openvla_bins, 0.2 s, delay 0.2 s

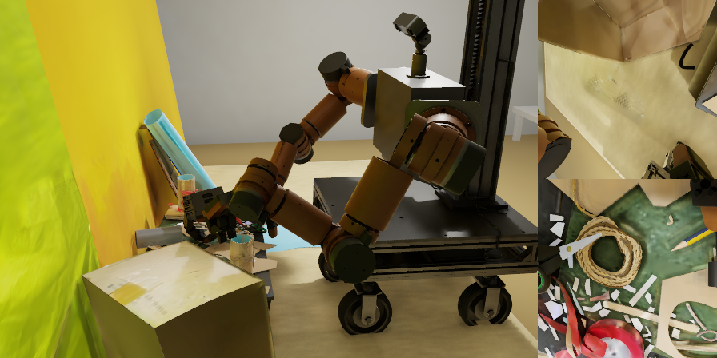R -242 219 2044, 2 92 40, 93 12 -33, 10, tips -96 -83 139, -79 -90 137, -55 -104 134, -38 -90 42, -19 -109 35. L -40 172 1651, 54 84 4, -79 48 38, 151, tips -95 46 167, -181 205 114, -158 229 110, -37 91 42, -19 109 34. Camera 911, 0 -94 -34

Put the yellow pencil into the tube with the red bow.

129 128 128 128 128 128 16 128 128 128 128 128 128 128 128 128 128 128 128 128 128 128 128 128 128 128 128 128 253 128 128 128 128 128 128 128 128 128 128 128 128 128 128 128
